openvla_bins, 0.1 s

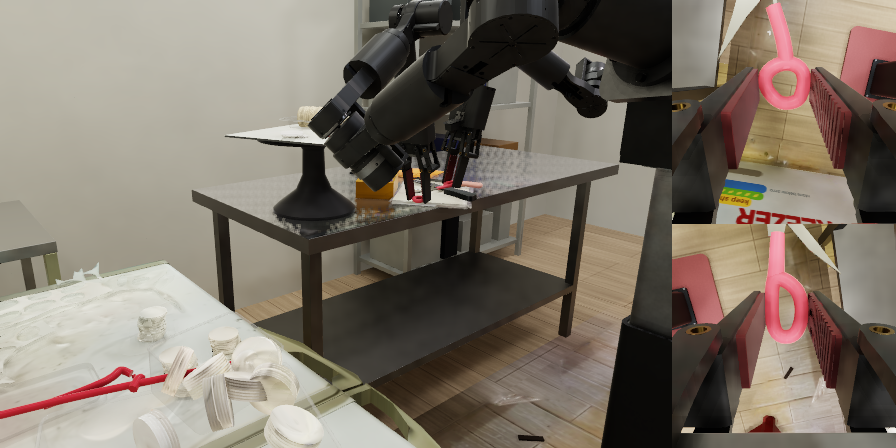R 273 -104 1245, -19 96 22, -45 -29 85, 27. L 179 -66 1159, 16 88 45, 74 19 -64, 33. Camera 394, -1 -96 -29

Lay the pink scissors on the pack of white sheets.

128 128 128 128 128 128 0 128 128 128 128 128 128 132
